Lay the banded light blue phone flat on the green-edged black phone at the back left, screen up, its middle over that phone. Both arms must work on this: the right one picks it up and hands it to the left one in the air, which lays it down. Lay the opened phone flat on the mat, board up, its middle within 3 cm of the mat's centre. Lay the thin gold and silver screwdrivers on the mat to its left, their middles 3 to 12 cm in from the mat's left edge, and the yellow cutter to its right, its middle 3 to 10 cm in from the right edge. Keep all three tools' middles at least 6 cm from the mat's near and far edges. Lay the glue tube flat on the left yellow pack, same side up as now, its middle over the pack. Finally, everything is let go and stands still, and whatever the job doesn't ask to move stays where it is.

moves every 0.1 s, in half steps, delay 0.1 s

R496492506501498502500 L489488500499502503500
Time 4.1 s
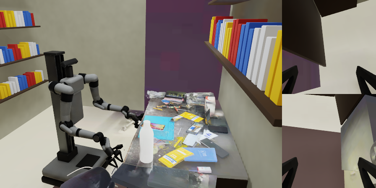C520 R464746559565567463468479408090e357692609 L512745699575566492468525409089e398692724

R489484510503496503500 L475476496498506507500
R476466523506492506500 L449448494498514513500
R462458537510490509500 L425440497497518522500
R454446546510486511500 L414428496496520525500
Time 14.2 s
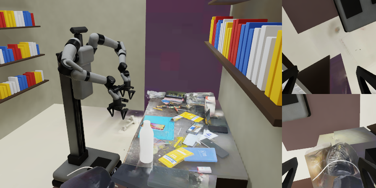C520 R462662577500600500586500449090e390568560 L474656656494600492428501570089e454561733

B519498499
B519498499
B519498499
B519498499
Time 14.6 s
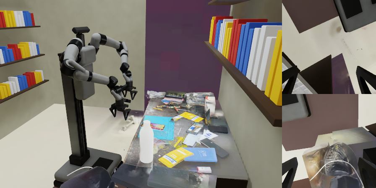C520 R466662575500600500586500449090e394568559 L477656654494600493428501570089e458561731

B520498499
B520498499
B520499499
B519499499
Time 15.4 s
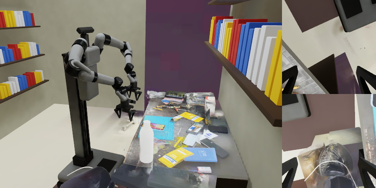C520 R475662571500600500586500449090e403568555 L486656650494600493428501570089e467561727

B519498499
B519498499
B519498499
B519498499
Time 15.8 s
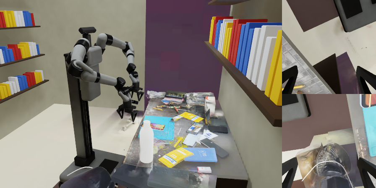C520 R480662568500600500586500448090e407568552 L491656647494600493429501570089e472561725

B519498499
B519498499
B519498499
B519498499
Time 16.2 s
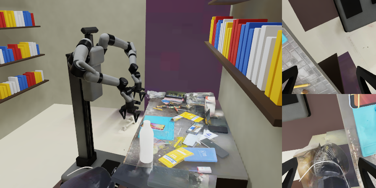C520 R483662566500600500586500448090e411568551 L495656645494600493429501570089e476561723

B519498499
B519498499
B520498499
B520498499
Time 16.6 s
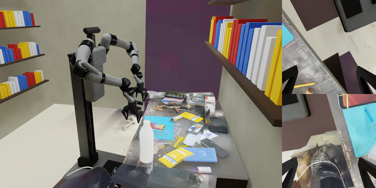C520 R488662564500600500585500448090e415568549 L500656643494600493429501570089e481561721

B520498499
B519498499
B519498499
B519498499
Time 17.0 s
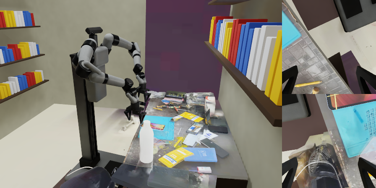C520 R492662562500600500585500448090e420568546 L504656641494600493429501570089e485561719

B519498499
B519498499
B519498499
B519499499
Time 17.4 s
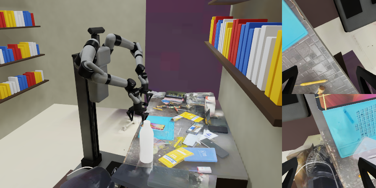C520 R496662560500600500585500448090e424568544 L508656639494600493429501571089e490561716

B519499499
B519498498
B519498499
B519498499
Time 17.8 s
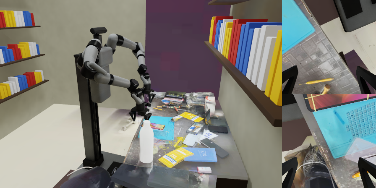C520 R500662558500600500585500448090e428568542 L513656637494600493429501571089e494561714

B519498499
B519498499
B519498499
B519498499
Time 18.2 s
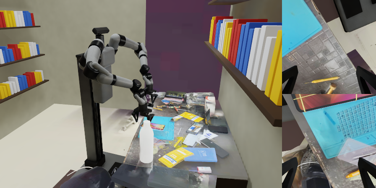C520 R505662555500600500585500447090e432568540 L517656634494600493429501571089e499561712

B520498499
B520498499
B520498499
B519498499
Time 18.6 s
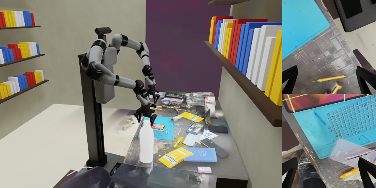C520 R509662553500600500585500447090e436568538 L522656632494600493430501571089e504561710

B519498499
B519498499
B519498499
B519498499
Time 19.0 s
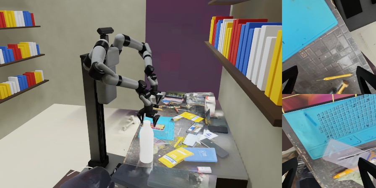C520 R513662551500600500585500447090e441568536 L526656630494600493430501571089e508561708

B519499498
B519499498
B519499499
B519498499
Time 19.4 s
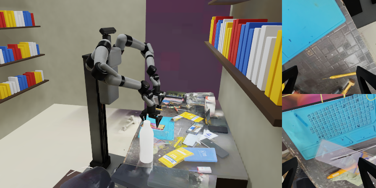C520 R517662549500600500585500447090e445568534 L530656628494600493430501571089e513561705

B519498499
B519498499
B519498499
B519498499
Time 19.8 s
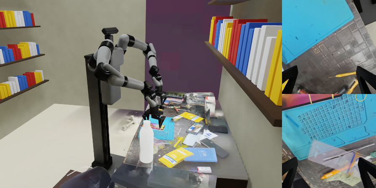C520 R522662547500600500585500447090e449568532 L535656625494600493430501571089e517561703

B519498499
B520498499
B520498499
B520498499
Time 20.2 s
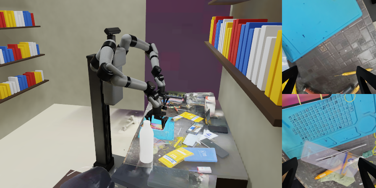C520 R526662544500600500585500447090e453568530 L539656623494600493430501571089e522561701

B519498499
B519498499
B519498499
B519498499
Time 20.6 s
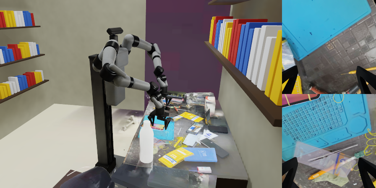C520 R530662542500600500585500447090e457568528 L544656621494600493430501572089e526561699

B519498499
B519498499
B519498499
B519498499
